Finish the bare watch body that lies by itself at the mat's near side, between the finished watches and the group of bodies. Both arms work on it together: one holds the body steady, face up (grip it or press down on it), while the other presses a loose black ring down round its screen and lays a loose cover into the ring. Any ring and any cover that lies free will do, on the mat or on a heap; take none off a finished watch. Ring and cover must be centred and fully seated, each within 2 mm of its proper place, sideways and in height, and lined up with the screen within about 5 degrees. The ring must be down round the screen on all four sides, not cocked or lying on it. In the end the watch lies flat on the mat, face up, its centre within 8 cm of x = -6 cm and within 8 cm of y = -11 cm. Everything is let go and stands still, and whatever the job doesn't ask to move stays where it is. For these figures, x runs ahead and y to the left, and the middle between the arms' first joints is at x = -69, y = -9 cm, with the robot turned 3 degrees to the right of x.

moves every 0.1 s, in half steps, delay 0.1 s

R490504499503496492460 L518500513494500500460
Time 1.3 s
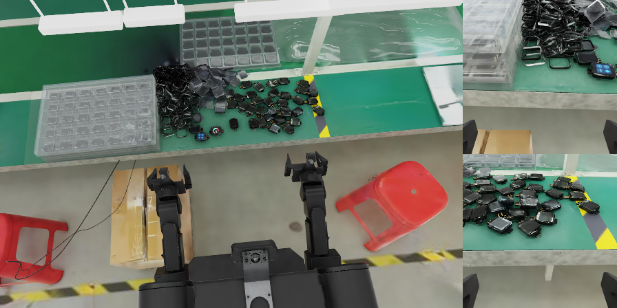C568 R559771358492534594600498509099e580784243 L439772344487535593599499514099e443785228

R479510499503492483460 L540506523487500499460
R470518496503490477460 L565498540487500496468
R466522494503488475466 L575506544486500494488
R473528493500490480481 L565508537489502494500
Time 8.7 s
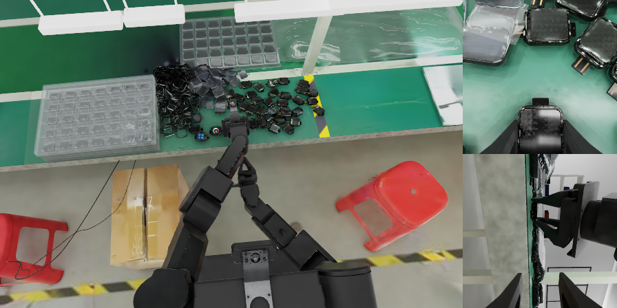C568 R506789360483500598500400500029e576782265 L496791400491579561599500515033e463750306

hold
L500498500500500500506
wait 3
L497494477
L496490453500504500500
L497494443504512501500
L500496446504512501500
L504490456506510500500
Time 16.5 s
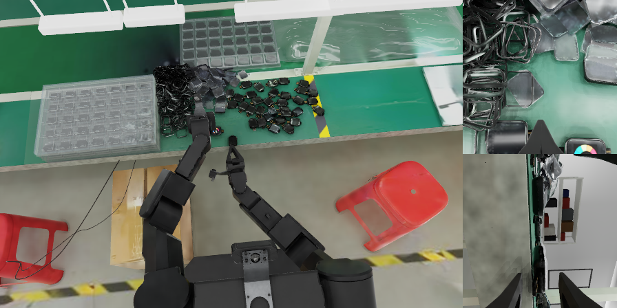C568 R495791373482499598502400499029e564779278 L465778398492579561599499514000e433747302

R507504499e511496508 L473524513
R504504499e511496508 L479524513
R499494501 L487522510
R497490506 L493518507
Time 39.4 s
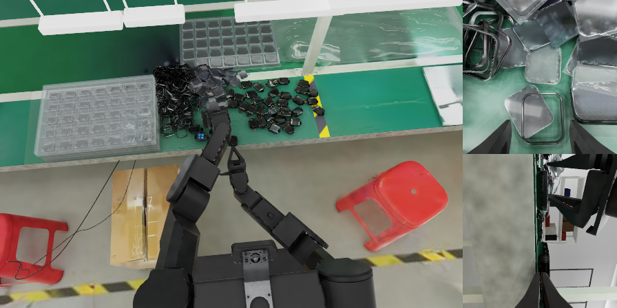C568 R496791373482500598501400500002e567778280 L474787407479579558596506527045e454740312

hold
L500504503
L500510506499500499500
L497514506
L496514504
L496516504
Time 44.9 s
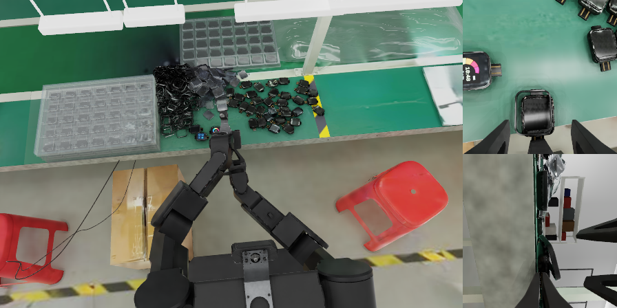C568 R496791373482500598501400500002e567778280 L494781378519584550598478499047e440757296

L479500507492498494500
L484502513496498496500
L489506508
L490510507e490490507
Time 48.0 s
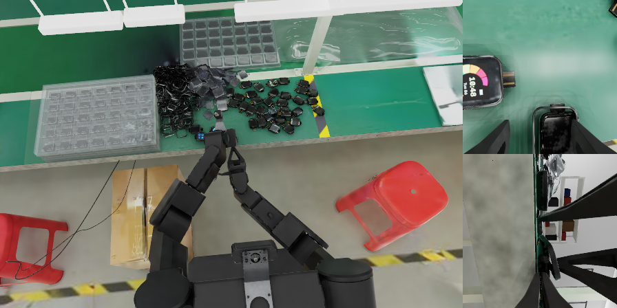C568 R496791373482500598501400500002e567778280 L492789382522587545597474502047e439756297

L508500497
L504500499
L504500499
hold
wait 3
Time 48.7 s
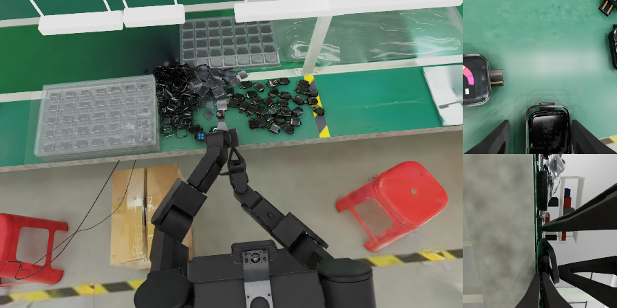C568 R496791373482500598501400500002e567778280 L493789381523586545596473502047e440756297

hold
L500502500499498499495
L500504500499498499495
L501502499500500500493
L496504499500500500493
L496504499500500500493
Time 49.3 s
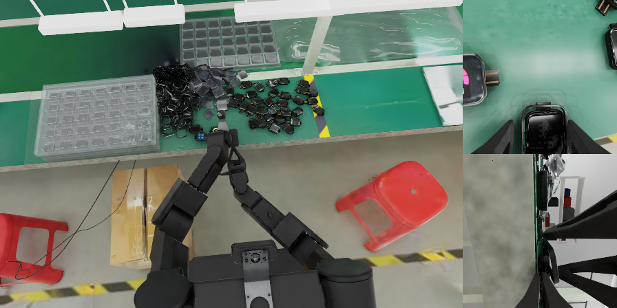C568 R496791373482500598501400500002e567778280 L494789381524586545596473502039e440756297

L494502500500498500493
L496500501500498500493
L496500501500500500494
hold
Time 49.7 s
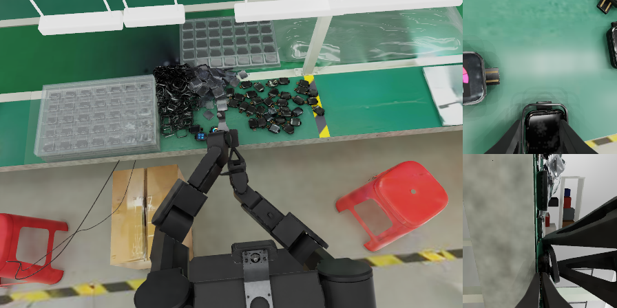C568 R496791373482500598501400500002e567778280 L494789381524586545596473502028e440756297

L496500501
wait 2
L494492500
L492482500500500503500
L490478496
L493476493
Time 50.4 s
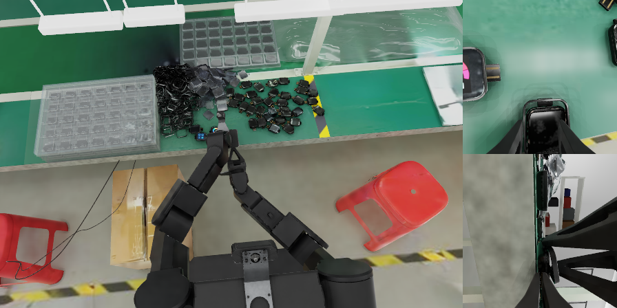C568 R496791373482500598501400500002e567778280 L494789380524587543596472503027e440756297

L492476494
L492478494
L492486497
L492492500
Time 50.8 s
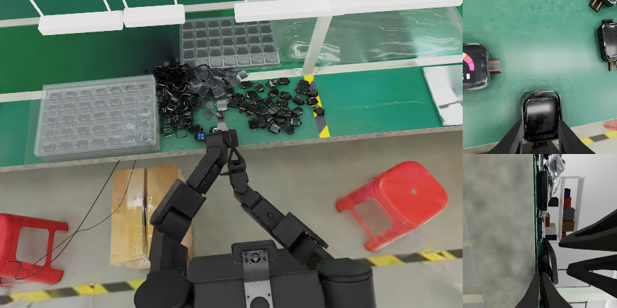C568 R496791373482500598501400500002e567778280 L494785379524587544596472503027e439756297

L493498501
L493498501
L494498500
L496498501
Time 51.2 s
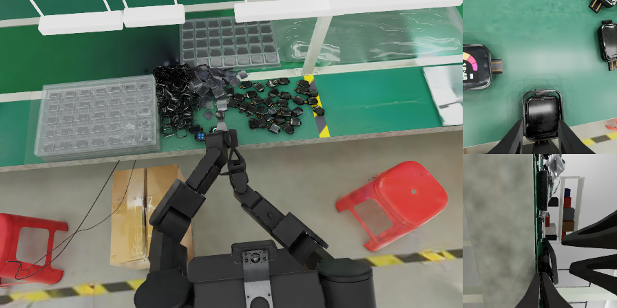C568 R496791373482500598501400500002e567778280 L493785379524586544596473502027e439756297

hold
hold
hold
L504494501503498506526
L510490501504496513526
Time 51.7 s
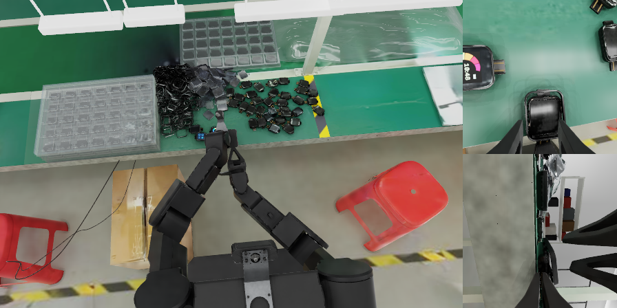C568 R496791373482500598501400500002e567778280 L492785379522586545597474503032e439756297

L521490499503496514514
L527484504504498516500
L535484504501500513500
L533492504500500511500
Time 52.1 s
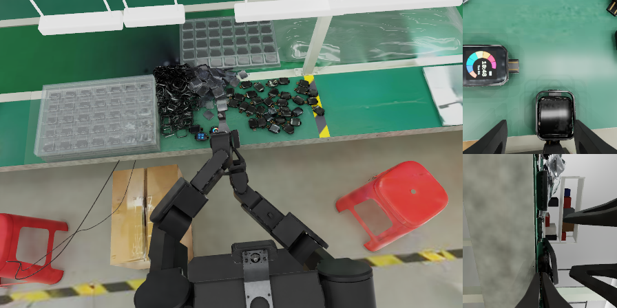C568 R496791373482500598501400500002e567778280 L492784378509587548599486507051e440754299

L520504506
L516512504
L513512504e506492508
L516508501e504492507
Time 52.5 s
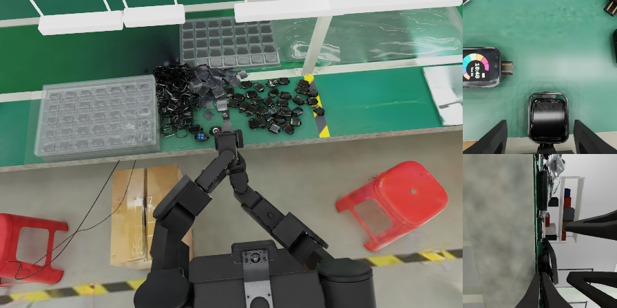C568 R496791373482500598501400500002e567778280 L493785379505588548599491508051e443753301

L511500503
L506494506
L506494506
L506494506
L506494506
L507496504
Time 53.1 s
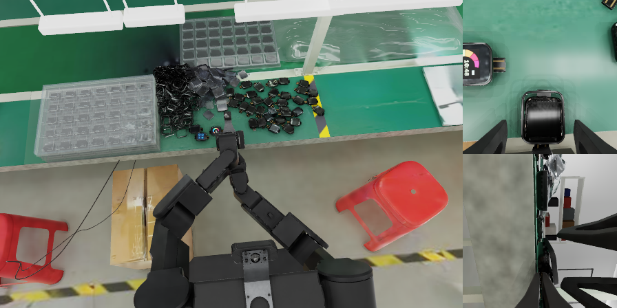C568 R496791373482500598501400500002e567778280 L494786379505588547599491507051e443752301

L508498500
L507498499
L506498500
hold
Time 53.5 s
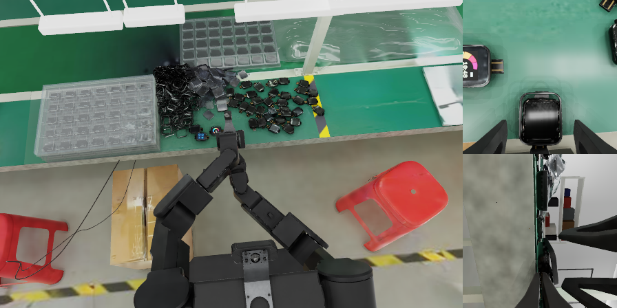C568 R496791373482500598501400500002e567778280 L495786379505588547599491507051e443752302

hold
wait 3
L499504501499500499500
L499510504
L499512507
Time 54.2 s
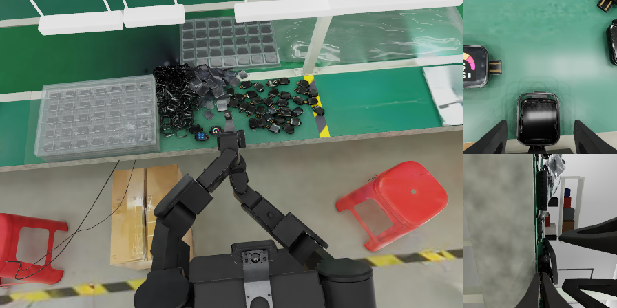C568 R496791373482500598501400500002e567778280 L495786379505588547599490507051e444752302

L500514506
L501512504500500497500
L501512504
L500512500
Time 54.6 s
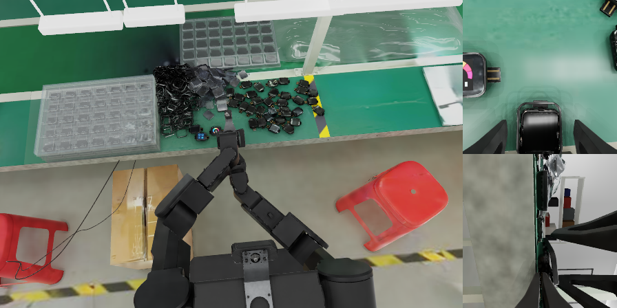C568 R496791373482500598501400500002e567778280 L495787381506588548599490506051e444752302

L501512496
L503508494
L503508494
L501504496
L501506496
L501504496
L501504496
hold
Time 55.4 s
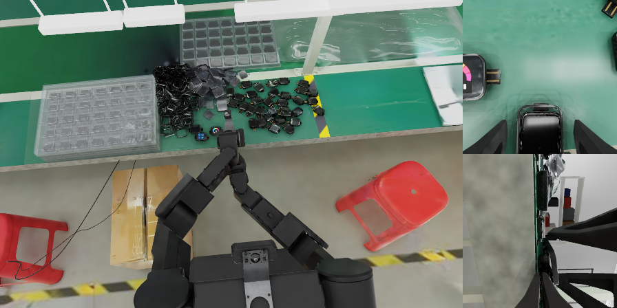C568 R496791373482500598501400500002e567778280 L495788381506588548599489507051e444752302

hold
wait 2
L500502500499500499495
L499504499499500499495
L499502499500500500493
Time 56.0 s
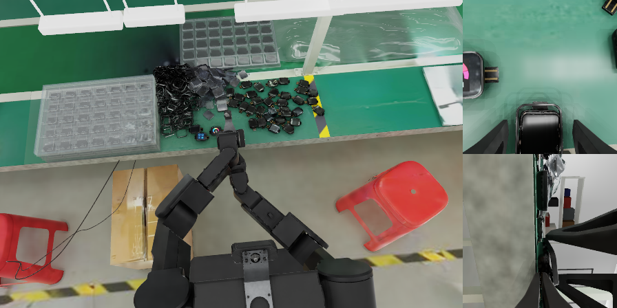C568 R496791373482500598501400500002e567778280 L495789381507588547599489507048e444753301

L499502499500500500493
L499500501501500501493
L499500501501500501493
L499500501500500500493
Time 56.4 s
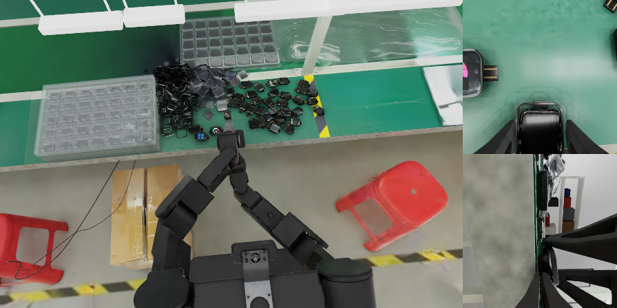C568 R496791373482500598501400500002e567778280 L495789381507588547599489507038e444753301

L499500501500500500493
L499498501500500500493
L499498501500500500495
L497484503501500501495
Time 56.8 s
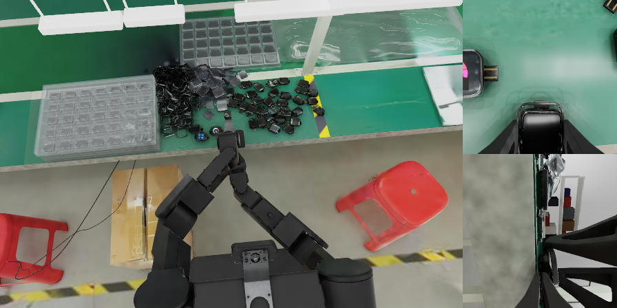C568 R496791373483500598501400500002e567778280 L495789381507588547599489507035e444753301

L494470503501500501507
L493468499508502506500
L492464500516502507500
L489472494517502511500
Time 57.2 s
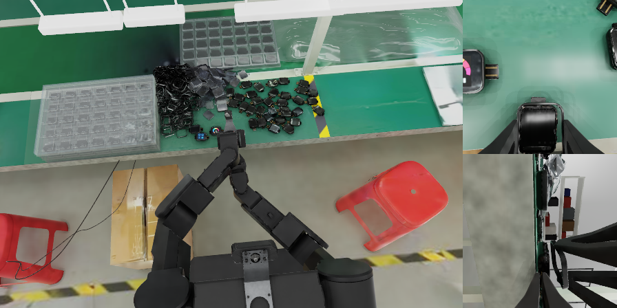C568 R496791373482500598501400500002e567778280 L496786380506587549599489506035e444753301

L479482493516500513500
L482492490514502511500
L483496489516502513500
L489506494508500508500
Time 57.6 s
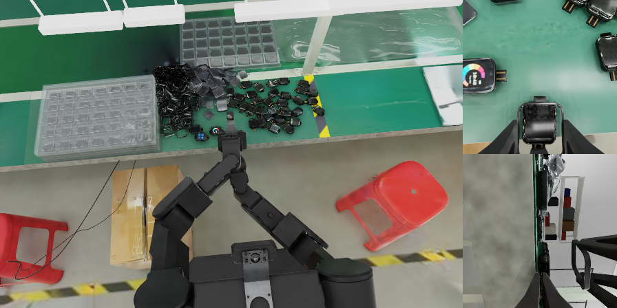C568 R496791373482500598501400500002e567778280 L495782379502582557600495505035e442753301

L496514499
L496518501
L494520500
L499522499
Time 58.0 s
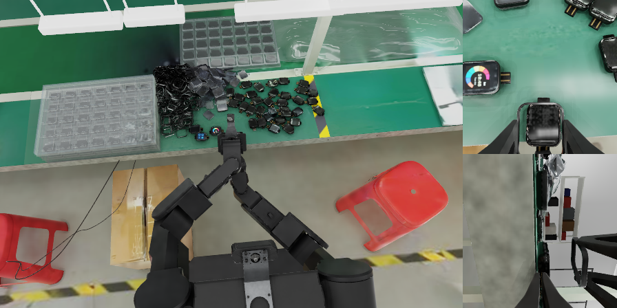C568 R496791373482500598501400500002e567778280 L494782379499579561600498504035e442754300

L504520501
L506518500
L503514497
L500510497
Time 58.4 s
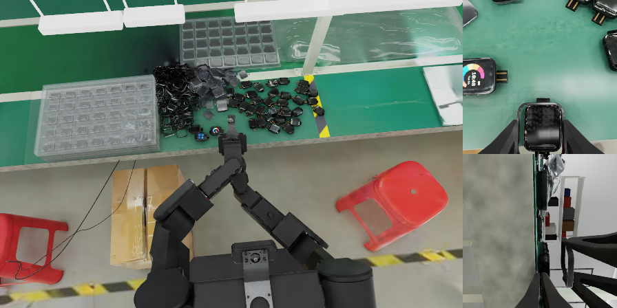C568 R496791373482500598501400500002e567778280 L495785380498579561600499504035e443755299

L501506499
L501506499
L501506499
L501506499
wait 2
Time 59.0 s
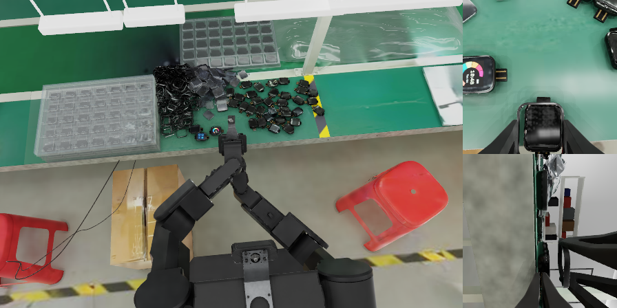C568 R496791373482500598501400500002e567778280 L495786379498580561600499505035e443755299

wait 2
L499502501499502501500
L497504503497504500500
L497506503
L497508503
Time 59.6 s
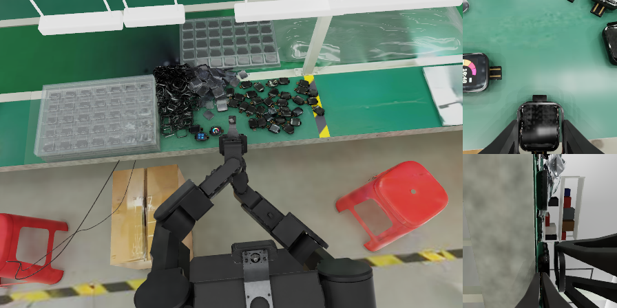C568 R496791373482500598501400500002e567778280 L496787379500580559600499503035e443755299

L497508503
L500508500
L501506499
hold
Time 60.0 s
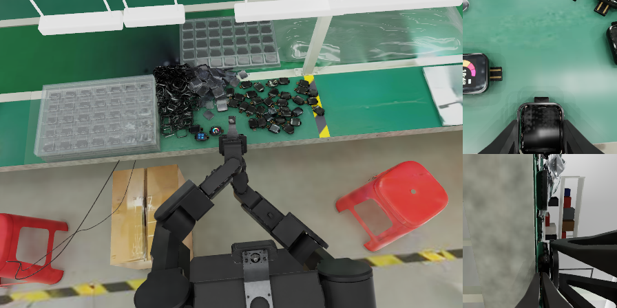C568 R496791373482500598501400500002e567778280 L495788380499580560600499503035e443755299

L500504500
hold
hold
hold
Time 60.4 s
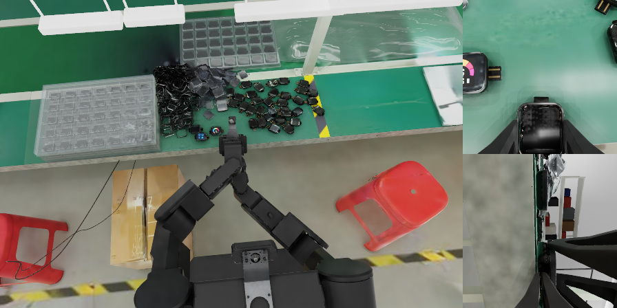C568 R496791373482500598501400500002e567778280 L495789380499580560600499503035e444755299

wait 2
L501502499
L501504499
L499506499
L499506499
L497506497
L497508497
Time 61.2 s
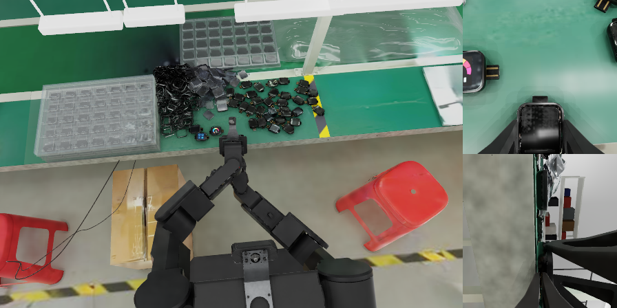C568 R496791373482500598501400500002e567778280 L496789380499580560600499503035e444756299

L499508499
L497508497
L499508496
L497506497
L499506496
L497508497
L497506497
L499506496
L499502499499500501523
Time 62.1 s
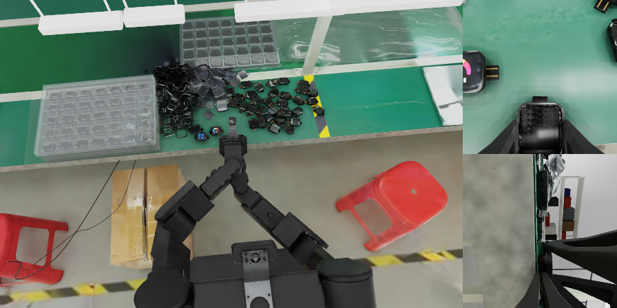C568 R496791373482500598501400500002e567778280 L496789380499580560600499503035e444756298

L500496500500500500523
L500490503501500501514
L503486506
L501468510
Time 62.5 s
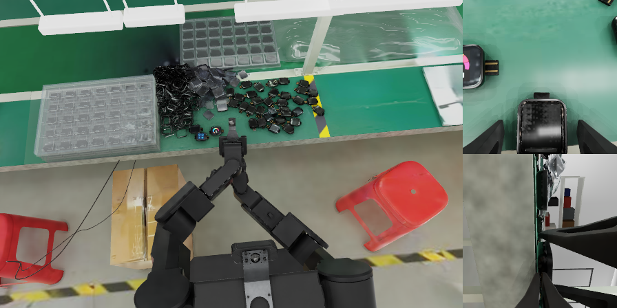C568 R496791373482500598501400500002e567778280 L495791379499581559600499503057e444756298

L499452513
L491436525507504501500
L482422538510506501500
L456440552510506501500
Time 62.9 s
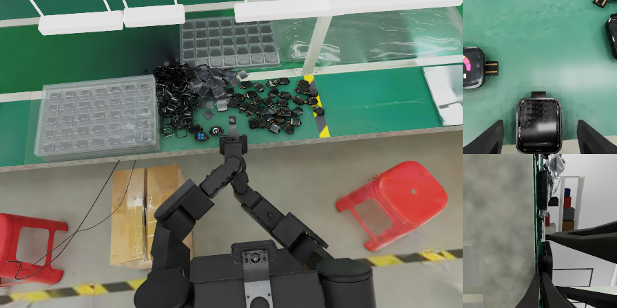C568 R496791373482500598501400500002e567778280 L496788379500582557600499502057e444755299

L433464561508506500500
L419480558506502503500
L415482559504502504500
L421476562504504504500
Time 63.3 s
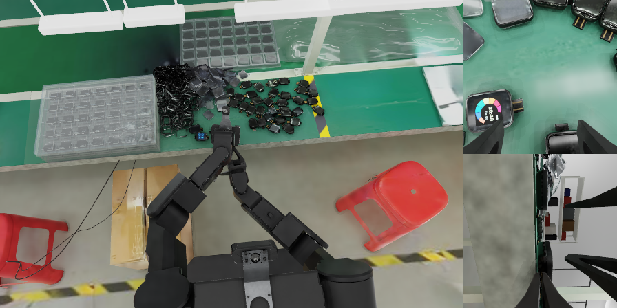C568 R496791373482500598501400500002e567778280 L489783388506581558600498493057e438749302

L418472562504502504500
L421476559506502503500
L426480554506500503500
L433484544503498503500
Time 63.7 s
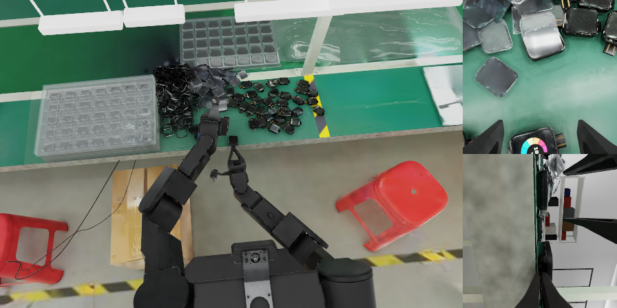C568 R496791373482500598501400500002e567778280 L479782397509580559599498487057e433744304

L448480535
L460484531503498503500
L470490530
L473492530503498503500
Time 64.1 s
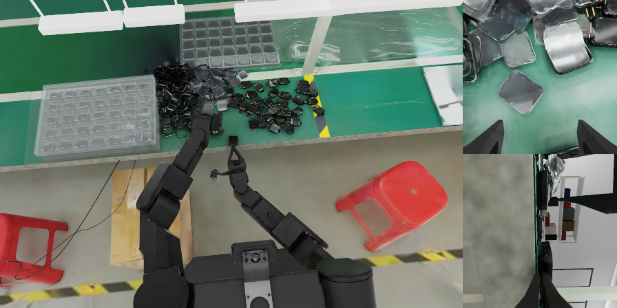C568 R496791373482500598501400500002e567778280 L473784402509581558599499486057e432741306

L482488527
L490484524504500501500
L501482521
L506486520
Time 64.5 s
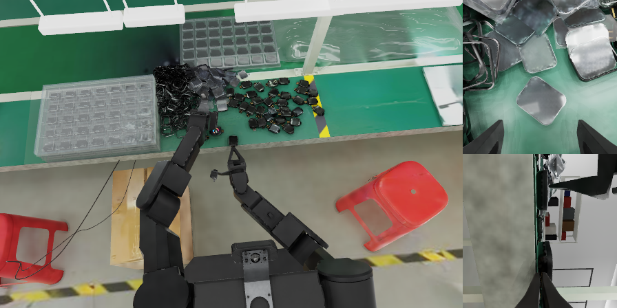C568 R496791373482500598501400500002e567778280 L469787404508581558599500487057e432740307

L506488520
L506484517
L503478514
L503472514
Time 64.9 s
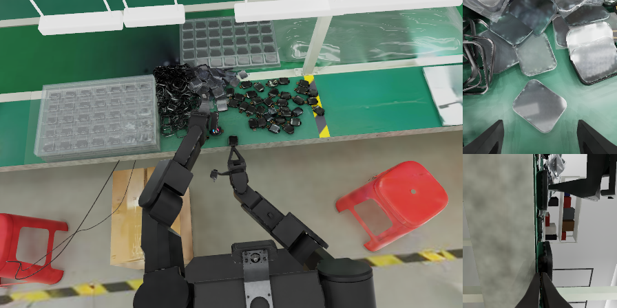C568 R496791373482500598501400500002e567778280 L470789405508581558599500487057e434740307

L503472514
L503472514
L503478511
L501490504
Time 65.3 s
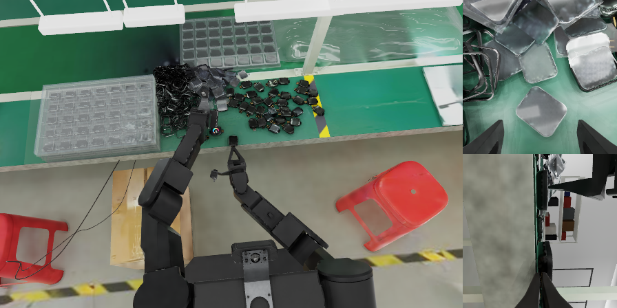C568 R496791373482500598501400500002e567778280 L469786407508580559599500487057e434739308

L503496500
L503498500
hold
L503510508
L504518516
L500520511
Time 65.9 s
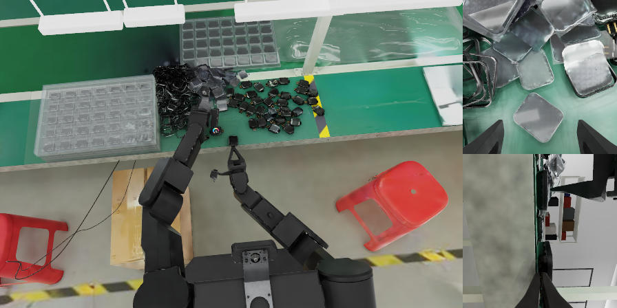C568 R496791373482500598501400500002e567778280 L471786408509579561599500486057e435738309

L493518507
L490518507
L493514504
L496510504
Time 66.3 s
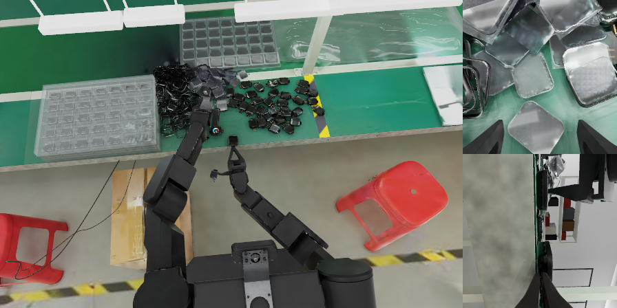C568 R496791373482500598501400500002e567778280 L471789410509579560599500486057e438737310

L496510507
L494512503
L493514496
L490512496500496500500
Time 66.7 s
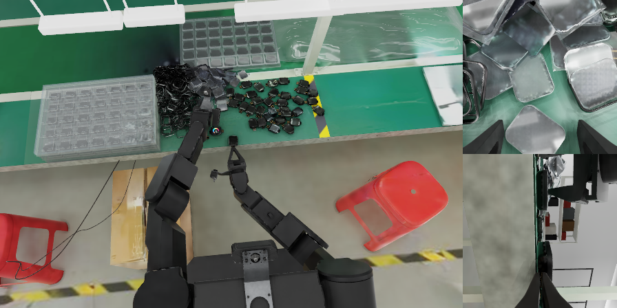C568 R496791373482500598501400500002e567778280 L471790411509579560599500486057e439736311

L489512494
L492512494
L490514493
L492514492
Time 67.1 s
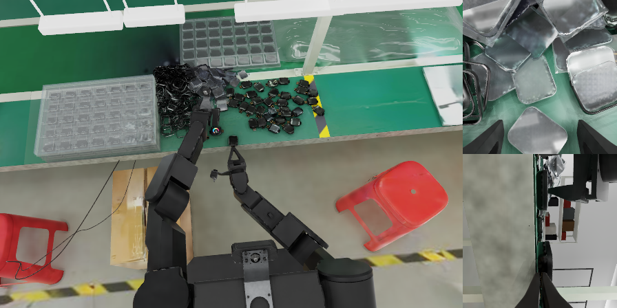C568 R496791373482500598501400500002e567778280 L471790411508579561599500487057e439736311

L492514492
L492514492
L492512494
L496510496
L494506497
L494506497
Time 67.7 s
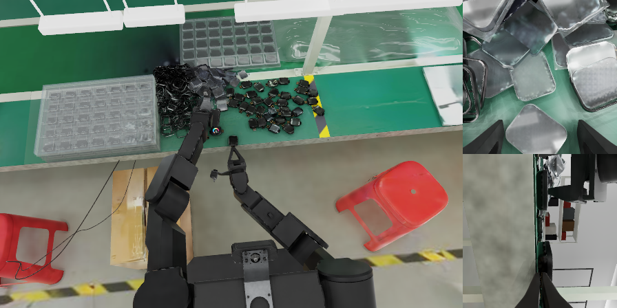C568 R496791373482500598501400500002e567778280 L471791411508579561599500487057e439737311

L494506497499500501495
L494506497499500501495
L494506497499500501493
L496504499499500501493
L496504499500500500493
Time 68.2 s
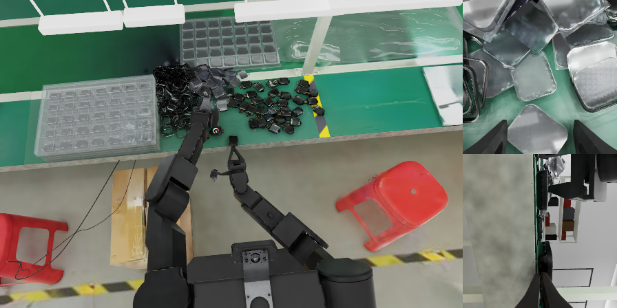C568 R496791373482500598501400500002e567778280 L471791411508579561599500487049e439737311

L497502500500500500493
L496504499499500501493
L496504499499500501493
L497502500500500500495
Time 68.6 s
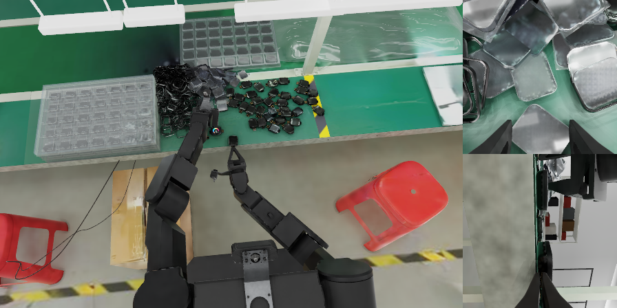C568 R496791373482500598501400500002e567778280 L471791411508579561599500487044e439737311

L497502500500500500495
L497504497499498501506
L496502499
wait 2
L499488496
L499474493
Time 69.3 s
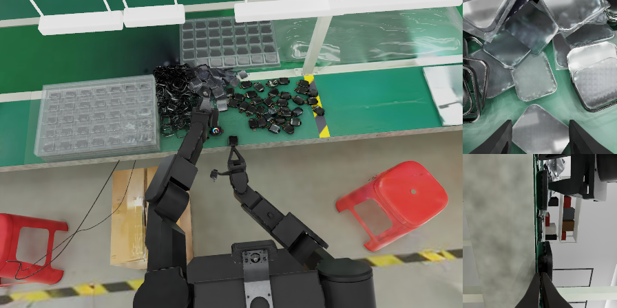C568 R496791373482500598501400500002e567778280 L471791410508579561599500488044e439737310

L499468496
L500460503
L506466508506502500500
L507474510506502500500
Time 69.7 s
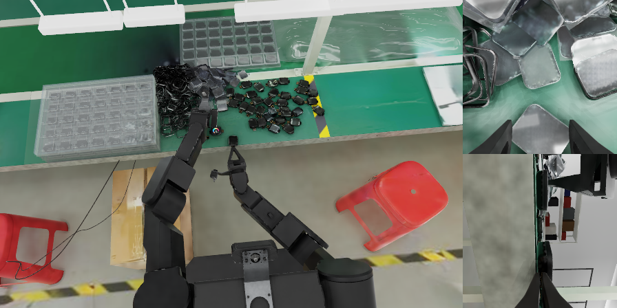C568 R496791373482500598501400500002e567778280 L470789408507581559599500488044e437738309

L503480508
L503480508
L503480508
L503480508
L501482507
L501488504
